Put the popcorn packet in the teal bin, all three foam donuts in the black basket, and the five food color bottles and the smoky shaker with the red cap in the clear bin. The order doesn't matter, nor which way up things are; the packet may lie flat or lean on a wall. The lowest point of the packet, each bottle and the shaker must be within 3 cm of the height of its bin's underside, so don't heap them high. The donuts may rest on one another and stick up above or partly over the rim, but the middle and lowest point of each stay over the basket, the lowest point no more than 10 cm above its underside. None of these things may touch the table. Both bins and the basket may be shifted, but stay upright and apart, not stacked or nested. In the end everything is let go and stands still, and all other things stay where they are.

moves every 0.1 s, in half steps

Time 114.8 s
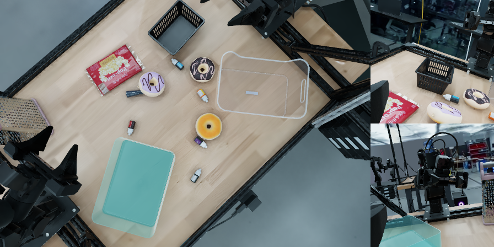C585 R517611318427481434432516571080 L433623251552500586583476450080

L499496502496500501500
L498488506489500503500
L499478512478498504500
L501474519470498504500
L503474526468498503500
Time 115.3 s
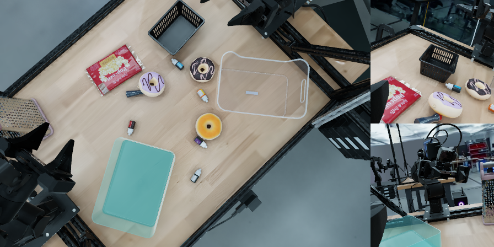C585 R517611318427481434432516571080 L433618254550516585584471455080

L502478528470498502500
L503488520479498500500
L502494507492500500500
hold
hold
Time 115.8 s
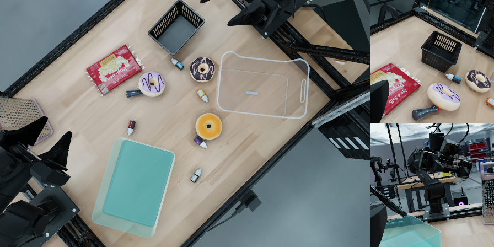C585 R517611318427481434432516571080 L434616257550526583585466459080

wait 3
L499502502
L500504506494500500500
L501506513487498501500
L500506521482498499500
L500510529478496498500
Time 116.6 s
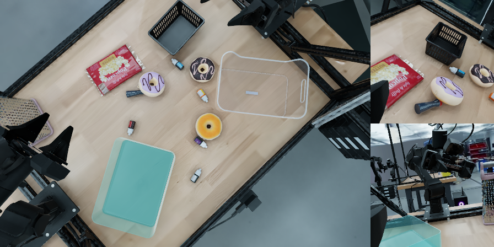C585 R517611318427481434432516571080 L434618260549534580585462464080

L502516536471496498500
L501522540468494497500
L499526548464494496500
L498532551460492495500
L494538557459490492500
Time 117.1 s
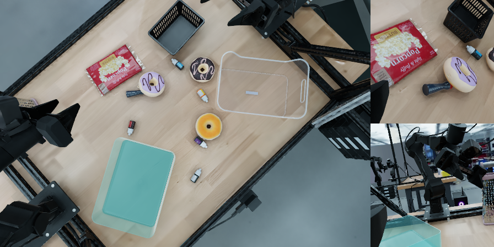C585 R517611318427481434432516571080 L433626271546557568586451483080

L492548558459490492500
L487554559457488490500
L485558558458488488500
L481562557458486488500
L480564555460486486500
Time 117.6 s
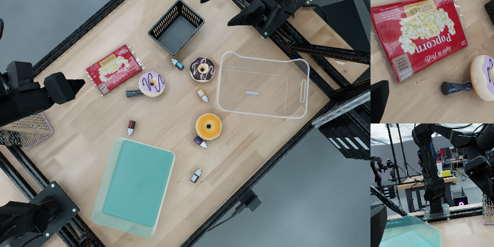C585 R517611318427481434432516571080 L430641285546575548581442513080

L478566548462486487500
L478566539464486488500
L477560535468486489500
L480554527472488488500
L484546520478490491500
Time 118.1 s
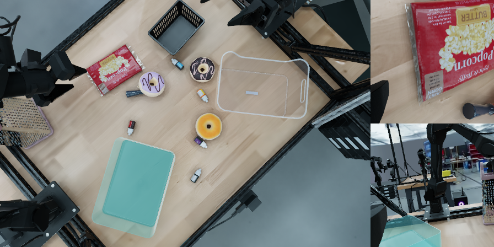C585 R517611318427481434432516571080 L424656293549581531571442538080

L489532516485492494500
L491520510491494495500
L494508505
hold
hold
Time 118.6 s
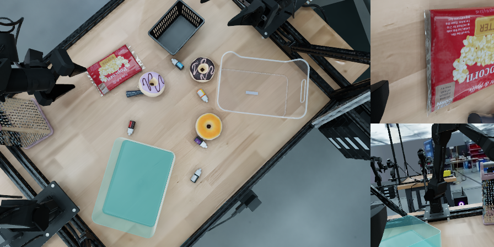C585 R517611318427481434432516571080 L423660295551581528568442544080

hold
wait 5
L502510499500500500485
L505524497500498500485
L507532496500498500475
L506532495499496502483
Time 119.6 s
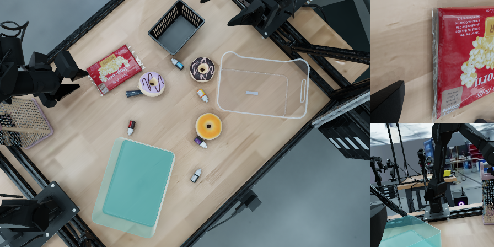C585 R517611318427481434432516571080 L424664294550581529568442545055

L503532497500496500475
L504532495500498500484
L503520497500498500491
L503516497498498499484
L502514501500498500484
